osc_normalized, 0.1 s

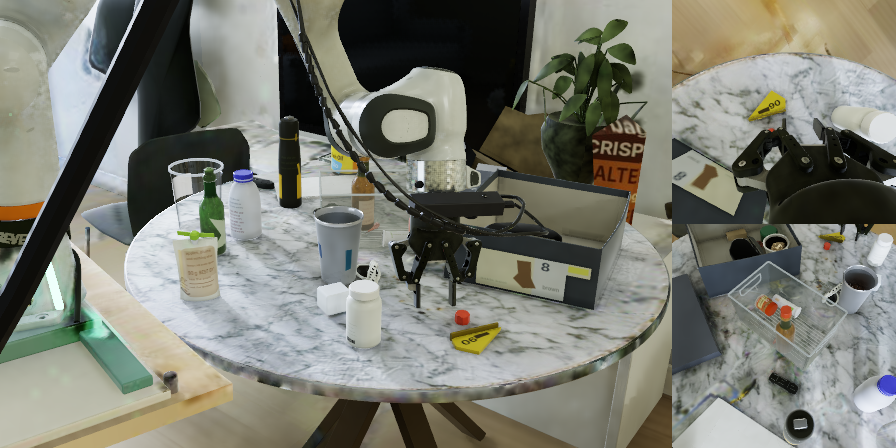R 498 -300 62, -12 -19 -97, -87 50 1, 52. Camera -216 -1016 596, 55 75 -38, 81 -59 0

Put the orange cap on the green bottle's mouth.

[0.012, 0.004, -0.005, 0.000, 0.000, 0.000, -0.18]
